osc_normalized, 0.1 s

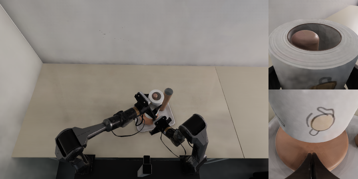R 256 -111 35, 65 47 -60, 59 -81 0, 0. L 290 -87 271, 57 -76 -29, -80 -61 2, 77. Camera -90 41 1084, 48 -2 -87, 0 -100 2

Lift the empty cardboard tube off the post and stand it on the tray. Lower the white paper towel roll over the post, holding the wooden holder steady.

[0.005, 0.003, 0.000, 0.005, 0.000, 0.000, 1.00, -0.002, 0.000, -0.064, 0.000, 0.000, 0.000, -0.43]
